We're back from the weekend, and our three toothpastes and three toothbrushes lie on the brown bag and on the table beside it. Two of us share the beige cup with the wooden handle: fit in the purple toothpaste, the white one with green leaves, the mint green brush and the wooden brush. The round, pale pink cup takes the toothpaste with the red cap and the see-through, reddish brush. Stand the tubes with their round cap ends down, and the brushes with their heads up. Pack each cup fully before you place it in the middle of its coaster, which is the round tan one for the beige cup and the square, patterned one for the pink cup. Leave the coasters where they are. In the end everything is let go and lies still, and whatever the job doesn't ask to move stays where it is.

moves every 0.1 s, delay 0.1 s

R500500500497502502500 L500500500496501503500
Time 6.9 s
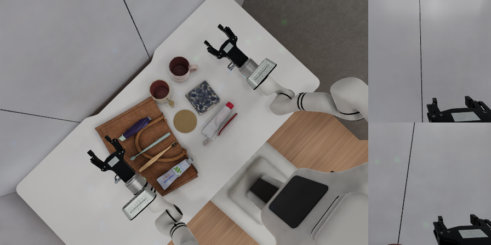C587 R522682332425487565566485573062e610648268 L434670240435478572574500567062e508643164

R500501499495504504500 L501501500492501505500
R500503494490508506500 L502503497486502507500
R500504491486510508500 L502505492482504509500
R500508481481511510500 L504508487478504509500e479480452
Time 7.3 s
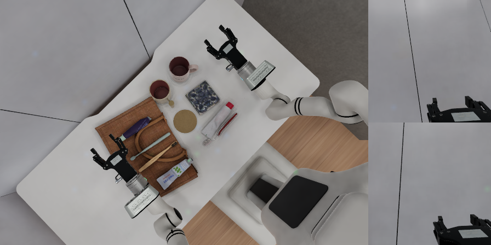C587 R522682331432489572573496568062e609649265 L436672241439483577575517563062e503639156

R502511476479512510500 L508511487475504508500e482476448
R501513468477512509500 L514515484474506505500
R503514466476512508500 L513517481474506503500
R503515462475512508500e493503485 L515517480474507500500
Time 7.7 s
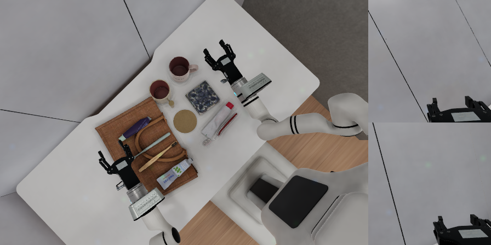C587 R523688320448507585583527549062e608651258 L443678236447509584576548543062e493627137

R504516461475512506500e481496501 L518519480473507497500
R500513456476509504487 L519519478474508495493e491460473
R500512455477509502488 L521519479476509493493e491460482
R502513454477509501492e458480511 L523521477476510491495
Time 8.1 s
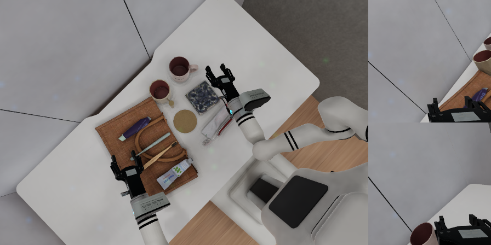C587 R526696306462533586587544522055e601650256 L451686230458539582582556516059e488613128

R500511453478509500500 L523519480477511490500
R501511455479509499500 L521515481479513490500
R501512454478510498500 L521513483480514489500
R501514454478510496500 L522515481480516489500
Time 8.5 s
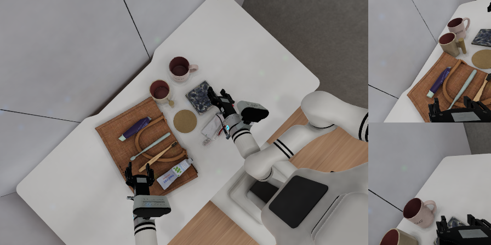C587 R529705284477566572588545487050e585640259 L463696219483573566590540480056e483597129

R500513456478510496500 L522515482482517489500
R501514460478511495500 L525520477483517487500
R502515462478512494500 L530521480483517485500
R502514469480513494500 L526516487486518485500
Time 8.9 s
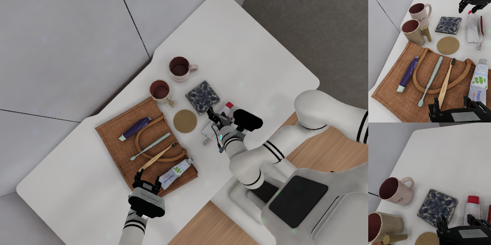C587 R530711268491585552587532463050e576634258 L470702211507587548586519453056e482597133

R501513474480513493500 L525514490487520485500
R501510483483511493500e487483502 L523513494489518487500
R500507491487510494500e488482504 L521511499491517488500
R498502502493507496500 L516509501494512491500
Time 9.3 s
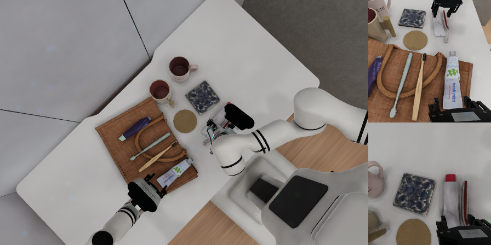C587 R530716257507597524581508442050e571628258 L478709203535591522569491428056e480605151

R499502502495506498500 L513506506497509493500
R499501500497503499500 L508503504499505496500
L506501504
L503500501
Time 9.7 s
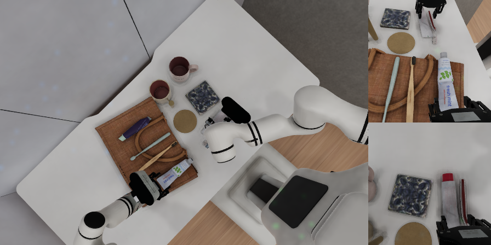C587 R530717257510598519578504437050e570626258 L481710205542589517563485423056e481610162

hold
hold
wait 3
R501508503500501500500 L505508503500501500500
R501516506499502501500 L511515506501503500500
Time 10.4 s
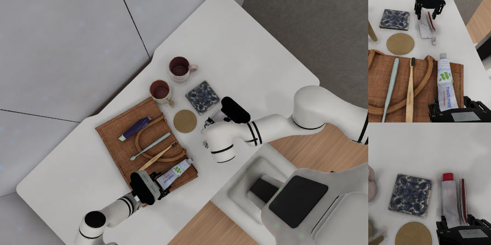C587 R530717258510598519578504437050e570626258 L482711205542589517562485423056e482611162

R503520505 L514520507
R503522504 L512522504
R503517502 L509518502
R503512501e497497497 L508513502
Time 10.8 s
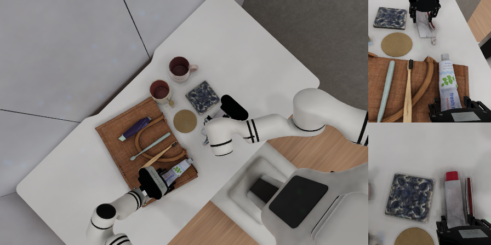C587 R530724259509598518577504436050e570627257 L486718207542589517561486422056e484615165

R501508501e496495498 L505509501
R498505505 L503507500
R498505504 L501504500499500500476
R499505500 L501502500499500500476
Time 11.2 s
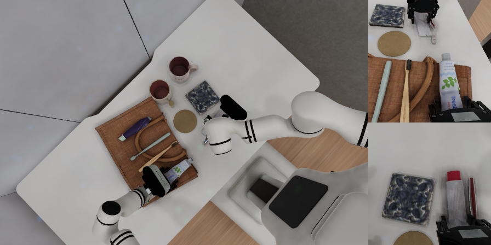C587 R530728260510598517576504436050e569626256 L488722207542589517561486422048e485618166

R500503501501500500478 L501500500500501500485
R500501501501500500478 L500500499500501500488
R501500500500500500487 L500500500500500500488
R501500500500500500488 L501500500500500500488
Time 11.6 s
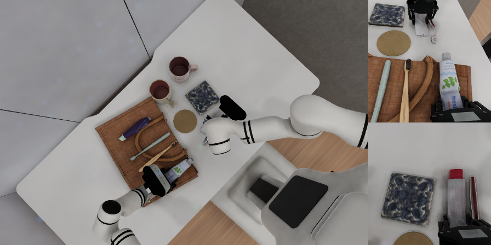C587 R530729260510598518576504436041e568625255 L488722207543589516561485422045e485618167

R501500501500500500488
hold
L498500499
hold
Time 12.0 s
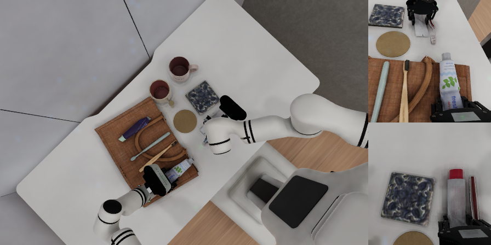C587 R530729260509598518576504436041e569625255 L488722208543589516560485422045e485618166

hold
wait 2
R499492499 L498490499500501501490
R499484498 L496481499
R497482500502504505490 L491477499499509507490
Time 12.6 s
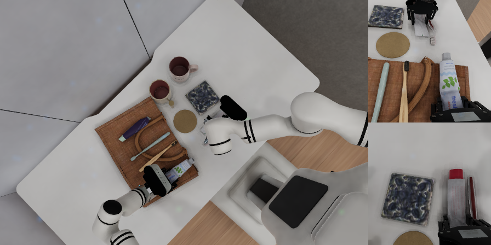C587 R530727259510598518576504435041e569625257 L488719208543589516560485421045e484615165

R497484501504508509490 L489477501499516513490
R497481505505509513490 L488471510501522516490
R494477508505511516490e512494532 L485469512501523518490
R493474513505510517490e512491530 L485468518502524518490
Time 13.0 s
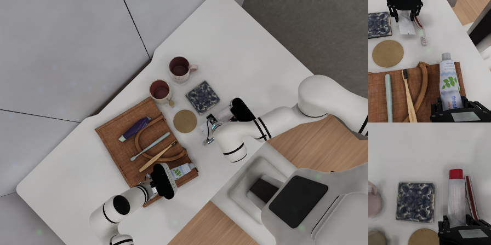C587 R528718261496597525561523424041e574625268 L485708209526596506537495407045e479601163

R490472518506509518490 L485468520503524517490
R489471520505510519490 L485470522504524517490
R489471520505509519490 L486471523505524517490
R488471522504509519490 L487472525506524516490
